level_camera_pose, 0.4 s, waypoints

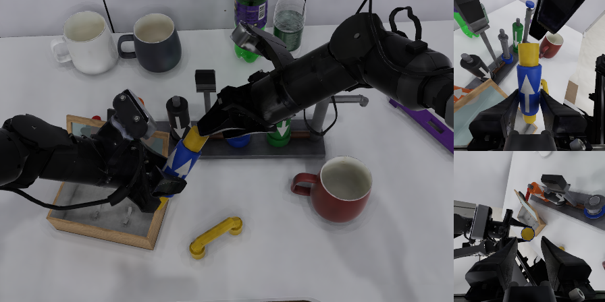R -20 516 340, -76 65 -3, 59 72 37, 43. L -91 585 303, 66 72 22, 49 -19 -85, 36. Camera 719, -1 86 51, 100 2 0
R495629335424565497559572537043 L477646326566572522549481415036

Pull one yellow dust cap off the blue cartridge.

L477648325565573521551480416022
